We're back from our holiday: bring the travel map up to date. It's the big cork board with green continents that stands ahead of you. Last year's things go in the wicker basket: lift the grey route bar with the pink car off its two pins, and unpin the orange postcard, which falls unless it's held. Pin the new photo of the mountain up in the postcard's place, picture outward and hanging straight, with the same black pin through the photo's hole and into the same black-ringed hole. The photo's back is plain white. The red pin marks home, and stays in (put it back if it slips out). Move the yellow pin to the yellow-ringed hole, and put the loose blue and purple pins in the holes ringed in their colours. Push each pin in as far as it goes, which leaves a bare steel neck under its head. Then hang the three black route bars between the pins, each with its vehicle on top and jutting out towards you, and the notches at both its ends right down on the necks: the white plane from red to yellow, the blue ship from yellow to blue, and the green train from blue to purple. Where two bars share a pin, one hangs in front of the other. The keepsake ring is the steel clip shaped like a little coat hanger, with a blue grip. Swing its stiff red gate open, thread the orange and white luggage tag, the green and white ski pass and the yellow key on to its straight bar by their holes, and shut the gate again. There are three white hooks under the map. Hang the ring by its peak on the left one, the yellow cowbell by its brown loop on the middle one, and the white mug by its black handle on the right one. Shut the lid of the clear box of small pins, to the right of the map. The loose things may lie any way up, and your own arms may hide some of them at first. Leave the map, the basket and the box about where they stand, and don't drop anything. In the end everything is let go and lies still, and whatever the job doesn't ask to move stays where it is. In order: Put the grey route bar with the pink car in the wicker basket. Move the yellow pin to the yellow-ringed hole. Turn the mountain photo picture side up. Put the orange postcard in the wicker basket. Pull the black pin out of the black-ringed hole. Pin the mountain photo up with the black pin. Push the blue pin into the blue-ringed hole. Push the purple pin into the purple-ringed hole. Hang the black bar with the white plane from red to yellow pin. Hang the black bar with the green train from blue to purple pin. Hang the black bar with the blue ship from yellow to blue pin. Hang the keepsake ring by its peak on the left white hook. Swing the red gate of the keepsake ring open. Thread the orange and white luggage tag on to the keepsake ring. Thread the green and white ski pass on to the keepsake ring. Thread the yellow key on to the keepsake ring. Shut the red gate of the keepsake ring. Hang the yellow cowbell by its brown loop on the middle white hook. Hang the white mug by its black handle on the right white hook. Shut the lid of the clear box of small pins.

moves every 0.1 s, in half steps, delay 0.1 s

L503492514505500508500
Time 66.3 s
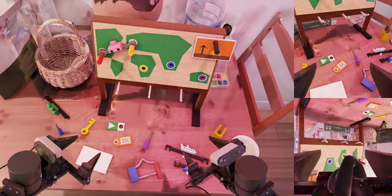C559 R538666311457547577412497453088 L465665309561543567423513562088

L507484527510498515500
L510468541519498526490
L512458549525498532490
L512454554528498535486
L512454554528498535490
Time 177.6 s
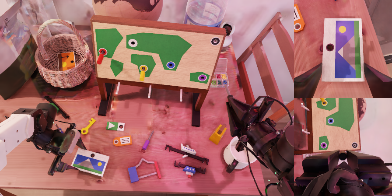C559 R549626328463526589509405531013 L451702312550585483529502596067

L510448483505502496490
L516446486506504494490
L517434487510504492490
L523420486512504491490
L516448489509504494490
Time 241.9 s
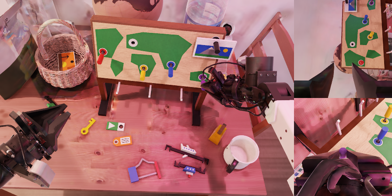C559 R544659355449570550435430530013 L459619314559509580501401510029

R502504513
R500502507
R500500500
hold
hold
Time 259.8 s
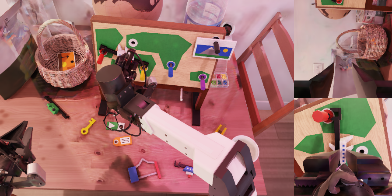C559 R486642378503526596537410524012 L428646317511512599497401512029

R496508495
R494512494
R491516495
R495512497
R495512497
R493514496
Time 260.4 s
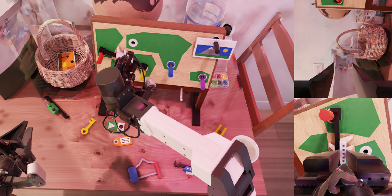C559 R485644377503527596537410524012 L428646317511512599497401512029

R493512496
R491516495
R490516494
R489514495
R492508498
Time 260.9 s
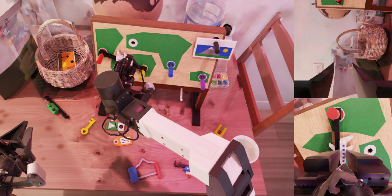C559 R485647376504526596537410523012 L428646317511512599497401512029

R492506498
R492506498
R492506498
R492506498
R492506498
R492506498
R494506499
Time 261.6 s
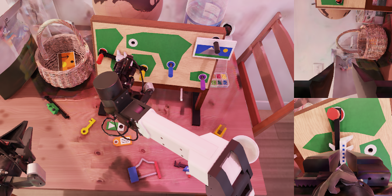C559 R485647377504526597538410522012 L428646317511512599497401512029

R494504499
R494504499
R494504499
R494504499
R495504497
R494504499
R496504500
R496504500
R496504500
R496504500
R496504500
R497504501
R497504498
R500500500500500500490
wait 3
R498500499500500500514 L499514509494504506500
R498500499500500500512 L499528518488508509500
R503500499500500500509 L498540527479516515500
R512498503 L498544534475520518500
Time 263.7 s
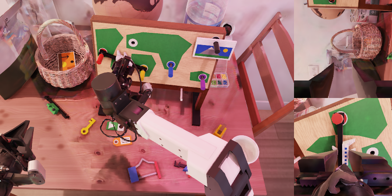C559 R483647376502526596537410524022 L427651319513519597501402519029

R513494489501506498500 L500550535471522520500
R514492478501506498500 L500554535471524520500
R511490467501506498500 L499554537470524522500
R512488465501506498500 L499554537470524522500
R515486467501508498500 L500556535470524522500
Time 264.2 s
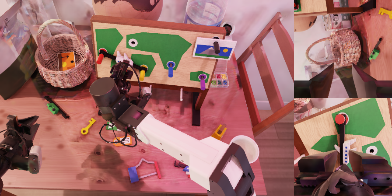C559 R482647371500527596537411525022 L425663329523545586519411541029

R520482470501510498500 L500560535471522520500
R522484483503510499500 L500562535471522520495
R522488495503510499500 L500562538471524520495
R522492502504508498500 L501540522480516514500
R521490504504508498500 L502542520481514512500
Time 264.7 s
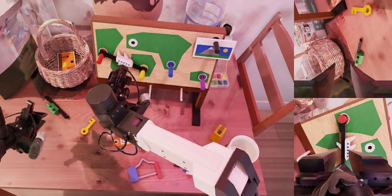C559 R481646366500527596537411525022 L424677338527567569539427556025

R521488504504508498500 L501552529477516514500
R521488504503508499500 L500548523480514514500
R521488504503508499500 L503548523481514512500
R521488504503508499500 L504554528481514512500
R521488504503508499500 L504552524481512512500
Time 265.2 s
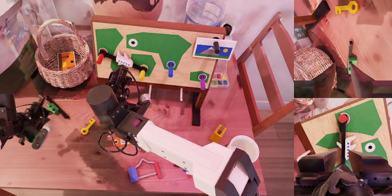C559 R481646366500527596537411525022 L424686344526578556551439561025

R520490503501508498500 L505544519485510510500
R520490503501508498500 L504538516487508506500
R517492503503508499500 L504534512488508504500
R515492502503508499500 L505528510491506504500
R514490504503506499500 L504520505493504503500
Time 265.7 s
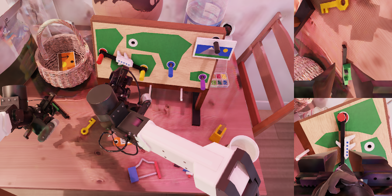C559 R482646366501527596537410525022 L424696350524586545559450564025

R514492504503506499500 L505518503495504501500
R512492503503506499500 L505516503
R512494503501506498500 L505518503
R513494501501506498500 L507516504
R513494501501506498500 L506516506497504501500
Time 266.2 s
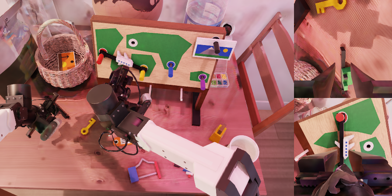C559 R482646366501527596537411524022 L425700352523587543561452564025

R512496503501506498500 L505514503
R512494503501506498500 L503510499
R512494503503506499500 L504506498
R512496503503506499500 L502506497
R513496501501506498500 L502506497
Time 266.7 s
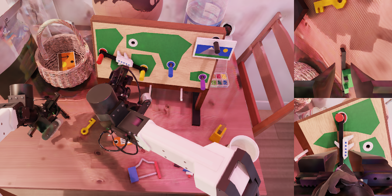C559 R482645366501527596538411524022 L425701353523587543561453563025

R513496501501506498500 L502506497
R513498501501506498500 L502504497
R512496503501506498500 L502504497
R512496503501506498500 L502504497
R512496503503506499500 L502504497
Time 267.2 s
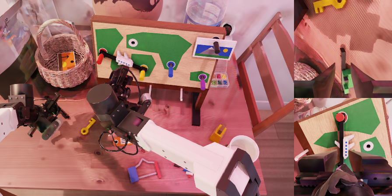C559 R482645366502527596537411524022 L425701353523587542562453563025

R512496503503506499500 L502504497
R512496503501506498500 L502504497
R513496501501506498500 L502504497
R513496501501506498500 L502502497
R512496503501506498500
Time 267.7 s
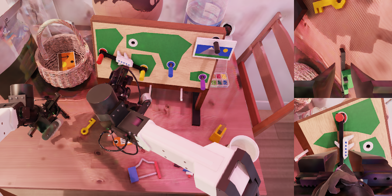C559 R482645366501527596538411524022 L425702353523588542562453563025

R513496501501506498500
R513496501501506498500
R512496503501506498500
R512496503501506498500
R512496503503506499500
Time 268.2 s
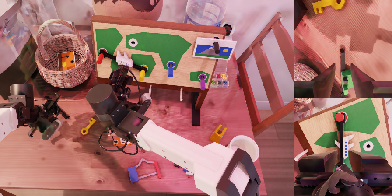C559 R482645366502527596538411524022 L426702353523588542562453563025

R512496503503506499500
R512496503501506498500
R513496501502506497500
R513498501502506497500
R512498503501506498500
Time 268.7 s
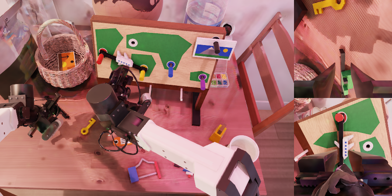C559 R482645366502527596538411524022 L426702353524588542562453563025

R512494503
R512496503
R512496503
R512496503
R512496503 L503500502497494501500
R512496503 L506502506497488501500
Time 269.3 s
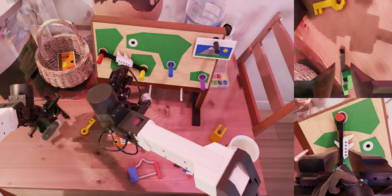C559 R482645366502527596538411524022 L426702353524588541562453563025

R512496503 L505506508499486502500
R511496502 L501510510500488500500
R506496501 L499508509500492500500
L499510509
L499510509
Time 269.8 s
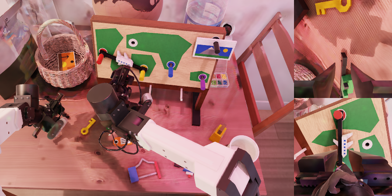C559 R483645367504526596538410523022 L428704354522588541558454567025

L499508509
L499506509
L498510511
L498508511
L498508511
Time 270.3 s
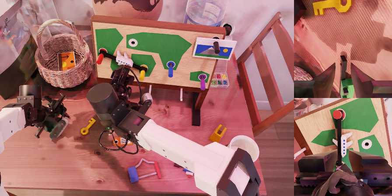C559 R484645367504526596538410523022 L428706355522589541558454568025

L500508512
L498506511
L498506511
L498508511
L498506511
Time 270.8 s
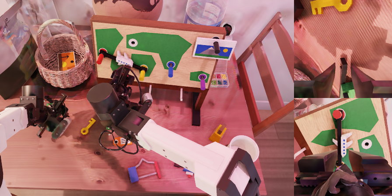C559 R484645367504526596538410523022 L429709356522588541558454568025

L498502508
L497502505
L496502502
L496502502
L496502502
L496502502
L496502502
L496502502
L500500500500500500500
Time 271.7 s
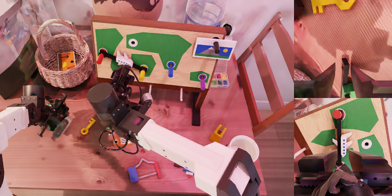C559 R484645367504526596538410523022 L429709357522588542557454567025

hold
hold
hold
L500500500500500500475
L500500500500500500475
L500498500500500500489
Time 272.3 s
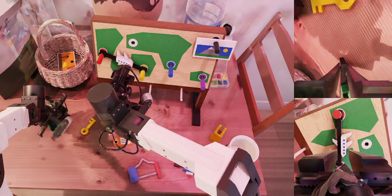C559 R484645367504526596538410523022 L429709357522588542557454568009

L498500499500500500492
L498500499500500500492
L498500499500500500492
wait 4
R502500473503498499500 L498480499
R503498448504498498500 L498460499
R500496430508496495500 L501450503
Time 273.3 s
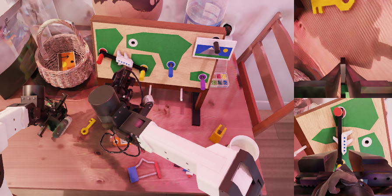C559 R485645364504526597537410523022 L429708356522589541557454568008

R502498427506494494500 L502448508504498500492
R505500430506494494500 L501456505
R506500429506494494500 L508450502502492497492
R505504426507494492500 L517440503502486492492
R505504423506492490500 L521434504501482491492
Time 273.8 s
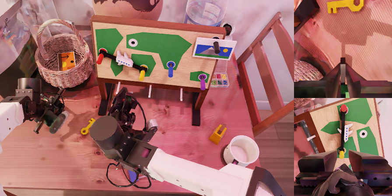C559 R486645346500521598532407520022 L430698356522589541554454570008

R503502453504494493500 L513454506501488494492
R505504454505494491505 L521458501499486490492
R506512440506490487505 L530450497497480486492
R504514425507488485500 L540436499496478484492
R503506453505492491500 L527454502498484487492
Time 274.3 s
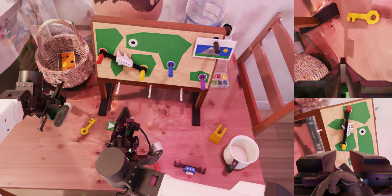C559 R487647331495517598524404518026 L435688355523588541541453578008

R505510454506490487500 L528462500496484488492
R508520441508486484500 L539458498493480484492
R506522433508484479500 L548450499494480482492
R504524439510482476507 L553448497490476478492
R506530443512480472507 L561446495487472476492
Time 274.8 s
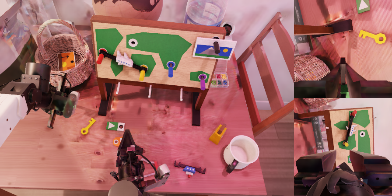C559 R488652316487513598510402515027 L443679353527588539525455586008

R503522460510484480500 L547460496491480480492
R500520472511484481500 L550466495489480479492
R501528475513482475500 L559462496486476477492
R498524480511484478500 L553464497490482482492
R495524490512484477506 L556470497486480480492
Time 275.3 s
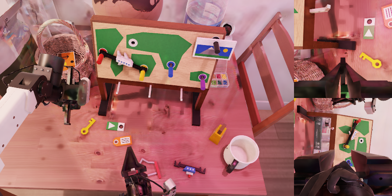C559 R490659308477508597491401506032 L455671352533588535503462593008

R495532497514482473506 L563468496483476478492
R496526500511486478500 L555472498487482483492
R494524513514486478500 L559474496485482482492
R492532528516484474500 L568476497481478481492
R493526524514488478500 L560478497485482482492
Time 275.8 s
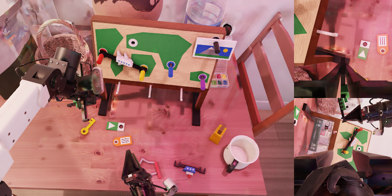C559 R490666309468504595473404495037 L468667350538588528484476596008

R488518535514488481500 L558482498486482484492
R487522553516490477500 L563484501483480485492
R486522554515490476500 L566486500485482486492
R484514553512492479500 L563494501483484490492
R483512555510494483500 L562498505485484491492
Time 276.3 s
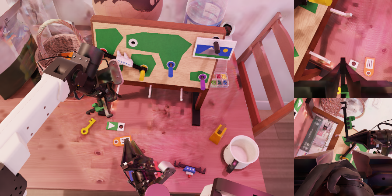C559 R488673321464500593458411484037 L482665349542588522469491595008

R486512546508496486500 L555500503486488492492
R485508536506496490500 L544500505491490495492
R487504529504496493500 L535502507494492499492
R489504526502496492500 L531504507496494500492
R490508517501496494500 L522502506
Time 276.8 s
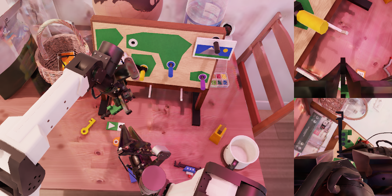C559 R486674332463498593452415479037 L493668350543589516462502592008

R489508514500496496500 L513496506
R488506512 L509492505
R490504513 L507490504
R491506511 L509490505
R491506511 L509490505
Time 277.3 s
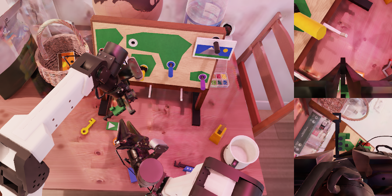C559 R484674336463498593451416479037 L494669350542590515460503592008

R490508508 L507492504
R491508504 L507492504
R494506499 L507492504
R497506498 L507492504
R497506498 L507492504
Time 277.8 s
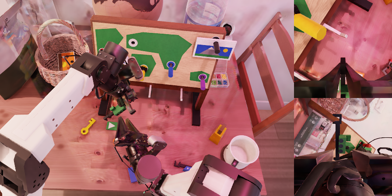C559 R483674338463499593450416479037 L494669350542590515460503592008

R497506498 L507492504
R498506496 L507492504
R498506496 L507492504
R497506498 L507492504
R497504498 L504492505
R495504497 L502494504
R495504497 L503496502
R496504495 L502496501
R496506495 L502496501
R496506495
R498506496
R498506496
R498504496
R495504497
R495504497
R498504496
R498506496
R496506495
R497504498
R495504497
R496504495
R498504496
R491506506501496498500
R485508517502494497500
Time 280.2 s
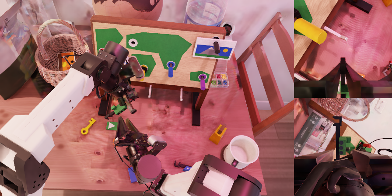C559 R483674338463499593450416479037 L495668350543589516460502592008

R488508512502494497500
R489506510
R487504511
R487506513
R491508506
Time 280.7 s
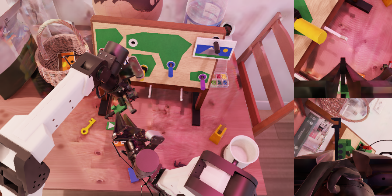C559 R481674342462498592451416477037 L495668350543589516460502592008

R491508506
R490506508
R491506511
R491506511
R492508505
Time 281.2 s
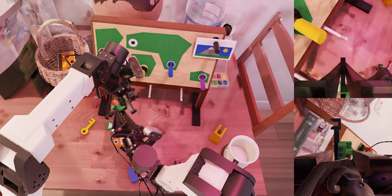C559 R480674345462498592450416477037 L495668350543589516460502592008

R494508499
R495508497
R495506497
R495506497
R495508497
R495506497
R495506497
R495506497
R497506498
R496506495
R498504496
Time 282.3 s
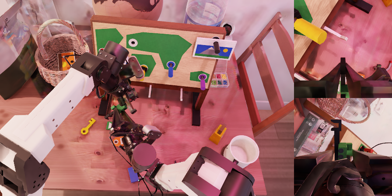C559 R479674345461498592450416477037 L495668350543589516460502592008

R499504497
R498504499
R497504498
R497504498
R498504499
R499504497
R499504497
R498504499
R497504498
R497504498
R498504499
R499504497
R499504497
R497504498500498500462
R497504498500498500462
R498502499500498500475
R498502496500498500484
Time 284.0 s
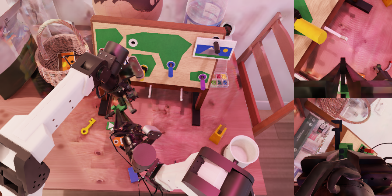C559 R479674345461498592450416477016 L495668350543589516460502592008

R498502496500498500484
R498502496500498500484
R498502496
R498502496
R497502498
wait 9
L500500500498500499516
L500502500498500499516
L502502501500500500512
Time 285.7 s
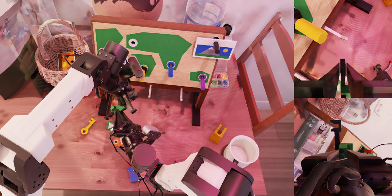C559 R478675345459499591450417477015 L495667351543589516460502592016

R509492505 L500504500
R510492506 L500504500
R509494505 L500504500
R505494503 L500504500
R503494502 L500504500
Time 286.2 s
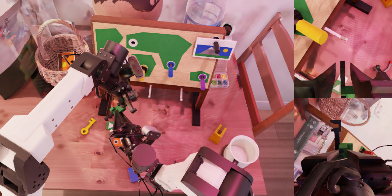C559 R478676345460499591450417477016 L495667351543589516460502592023

R503494502 L500504500
R503494502 L495492497
R503494502 L488480493
R503494502 L485470491
R502496501 L479468492
R502496501 L479470492
